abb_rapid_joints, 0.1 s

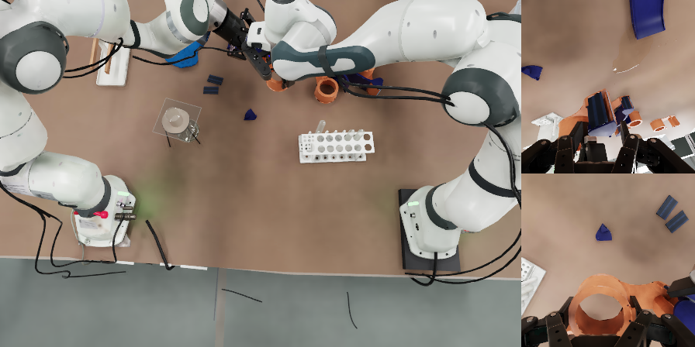R joints 40 24 14 -106 -6 130 -71, 391 -24 153, -1 1 -100, 81 59 -1, 78. L joints -9 21 -33 -119 -49 152 -66, 465 44 192, -3 -63 -77, 94 -28 19, 55. Camera -185 8 1154, 25 1 -97, 3 -100 -1
T_ROB_R: MoveAbsJ [39.7,24.0,13.9,-106.0,-6.0,129.6,-70.6], vmax, fine, tool0;
T_ROB_R: g_MoveTo 78.1;
T_ROB_L: MoveAbsJ [-9.3,20.8,-32.8,-119.5,-48.6,152.0,-65.9], vmax, fine, tool0;
T_ROB_L: g_MoveTo 55.0;

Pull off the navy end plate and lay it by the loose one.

T_ROB_R: MoveAbsJ [40.1,24.3,13.8,-105.7,-6.4,129.6,-70.0], vmax, fine, tool0;
T_ROB_R: g_MoveTo 38.6;
T_ROB_L: MoveAbsJ [-9.7,21.4,-32.6,-119.2,-48.3,152.6,-66.2], vmax, fine, tool0;
T_ROB_L: g_MoveTo 54.9;
